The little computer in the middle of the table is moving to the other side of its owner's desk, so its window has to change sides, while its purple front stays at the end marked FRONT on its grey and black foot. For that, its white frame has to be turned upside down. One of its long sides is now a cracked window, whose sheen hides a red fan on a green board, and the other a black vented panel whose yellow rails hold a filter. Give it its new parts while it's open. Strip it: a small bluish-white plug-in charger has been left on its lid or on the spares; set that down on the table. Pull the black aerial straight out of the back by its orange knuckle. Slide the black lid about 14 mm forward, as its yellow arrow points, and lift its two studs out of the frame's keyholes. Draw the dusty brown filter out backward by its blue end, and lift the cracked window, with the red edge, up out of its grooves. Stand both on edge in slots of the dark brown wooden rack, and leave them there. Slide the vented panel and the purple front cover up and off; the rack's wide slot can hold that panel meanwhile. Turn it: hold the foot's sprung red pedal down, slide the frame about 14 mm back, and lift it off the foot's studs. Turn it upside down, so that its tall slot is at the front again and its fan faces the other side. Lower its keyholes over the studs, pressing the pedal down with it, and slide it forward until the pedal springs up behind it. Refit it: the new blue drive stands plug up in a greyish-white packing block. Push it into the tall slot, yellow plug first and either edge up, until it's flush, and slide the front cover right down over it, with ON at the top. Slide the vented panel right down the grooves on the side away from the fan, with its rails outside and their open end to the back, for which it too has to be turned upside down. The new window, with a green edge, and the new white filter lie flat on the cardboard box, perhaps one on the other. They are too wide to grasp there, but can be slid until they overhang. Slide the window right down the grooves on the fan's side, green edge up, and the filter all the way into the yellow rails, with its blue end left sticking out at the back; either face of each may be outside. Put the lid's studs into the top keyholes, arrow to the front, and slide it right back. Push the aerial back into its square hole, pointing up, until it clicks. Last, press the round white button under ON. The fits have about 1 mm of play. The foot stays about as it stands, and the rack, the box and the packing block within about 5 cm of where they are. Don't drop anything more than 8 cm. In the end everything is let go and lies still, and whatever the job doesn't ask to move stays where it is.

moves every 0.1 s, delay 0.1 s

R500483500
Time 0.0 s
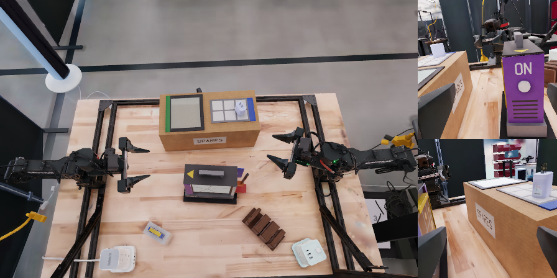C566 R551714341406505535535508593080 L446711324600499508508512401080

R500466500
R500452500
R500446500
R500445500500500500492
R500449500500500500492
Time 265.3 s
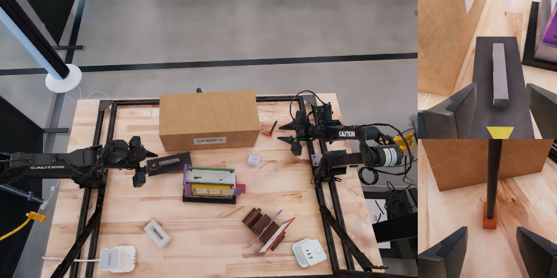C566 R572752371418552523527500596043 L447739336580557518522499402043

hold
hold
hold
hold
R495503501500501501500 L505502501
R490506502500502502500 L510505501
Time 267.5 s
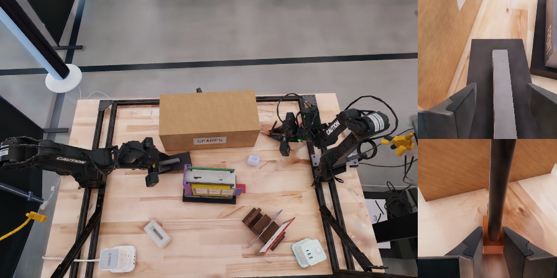C566 R562758373417550526530500596016 L457746337580558517521499402037

L500500500500500500470
L500500500500500500487
L500500500500500500487
L500500500500500500487
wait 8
R500494499
R500489499
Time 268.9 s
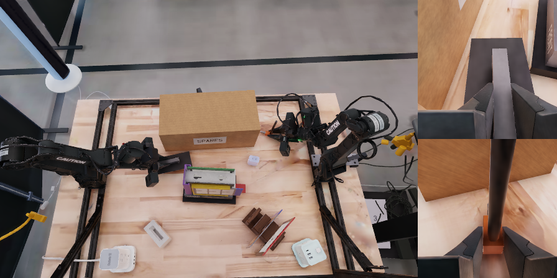C566 R562757373417550526530500596016 L457746338579558518522499402013

R500486499 L500494500
R500486498 L500489500
R501487496 L500486499
R502488494 L500485499
R502487487500499500490 L500481499
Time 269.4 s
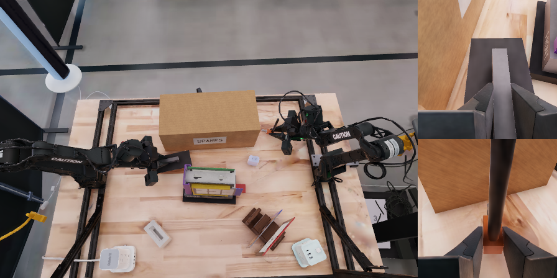C566 R563751372417550526530500595016 L457742337579558517522499402013

R503484481499498500490 L501475499
R501487481 L502477499
R499491484500498500490 L501482499
R498493487 L501485499
R499494487499499499490 L501485499
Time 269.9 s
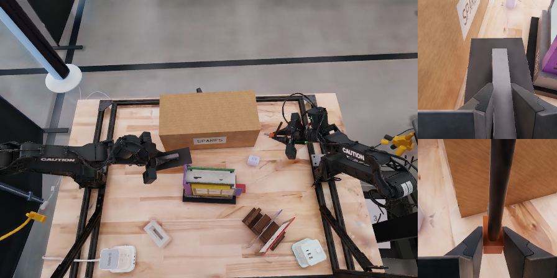C566 R563745364417550523527500596016 L458733337579558517522500402014

R499493487 L502484499
R499493487500499500490 L501484499
R498493487 L501485499
R498495490500499500490 L501489499500501500490
R498495489499498500490 L501488499
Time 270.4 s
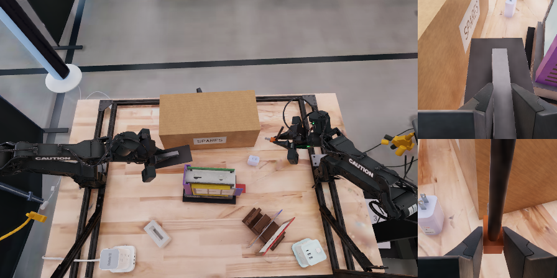C566 R563742358416550522526501597016 L459726337579558517522500402014

R497493488 L501486499
R496493487 L502484498
R496494487500499500490 L502484498
R496494488 L502485499
R495494487500498500490 L502485499500501500490
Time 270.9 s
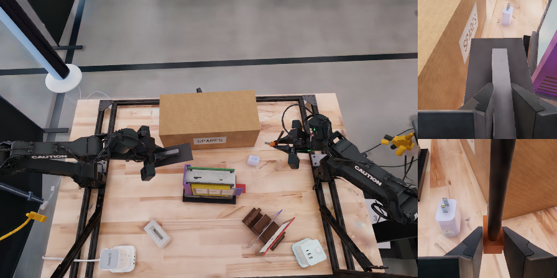C566 R561739351416551519523501597016 L460719336580558517521500402014

R496494487 L502484498
R497494490501499500490 L502488498
R496496490500499500490 L502489498
R495495489500498500490 L503488498500501500490
R494495488 L504486497
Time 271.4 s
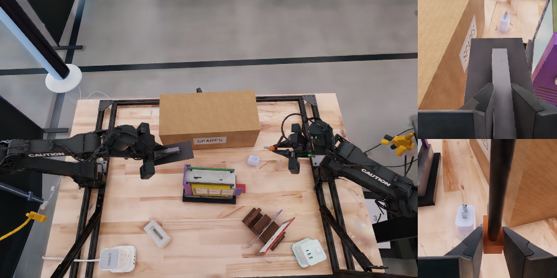C566 R559736345415550517520500598016 L461712335580558516520500402014

R494495488 L504486497
R494495487500499500490 L504486497500501500490
R494495487500498500490 L503486497
R494495487 L504486497500501500490
R496496491 L503489497
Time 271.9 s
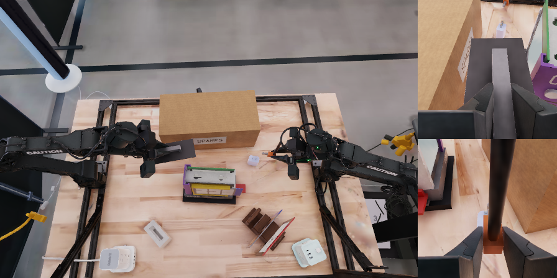C566 R556734339415550515517500599016 L463705334580558515518500402014

R495495491500499501490 L504490497500501500490
R493496489 L506489495500502500490
R492496487500498500490 L507487495
R492496488500498500490 L507488495500502500490
R493496488 L507488496
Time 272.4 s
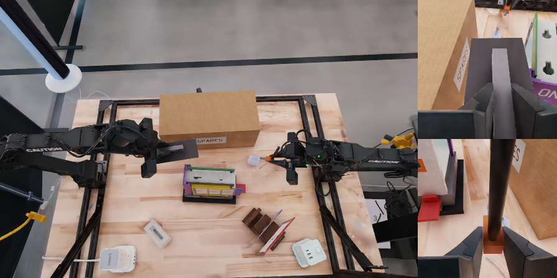C566 R554732333415550513516500599016 L466700332580558513516500401014

R493497488 L507488495
R492497488500499500490 L506488495500502500490
R494497491 L505490496
R493497490500498500490 L507492496
R492498489 L509493493500502500490
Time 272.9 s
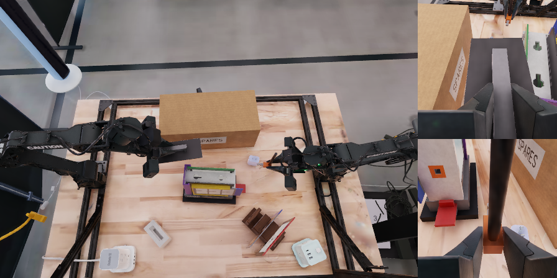C566 R550730327414550511512500599016 L469694330581558511514500401014

R491498488 L510492493
R491498488500499501490 L510492493500502500490
R491498488 L510492493500503500490
R491498489500498501490 L510493492
R491498488 L511492492500502500490
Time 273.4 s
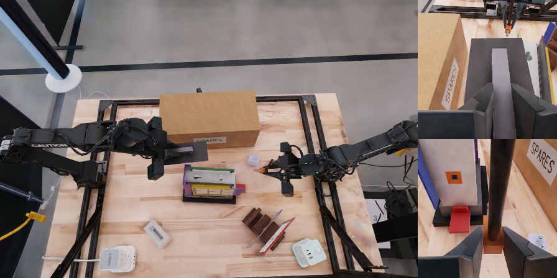C566 R546730322414550509510500599016 L475691327581558508510500401014

R493498491 L508493494
R492500491 L509495495500502500490
R490502492500499500490 L511498493500503500490
R488502491 L512499491500503500490
R488503491 L513499491500503500490
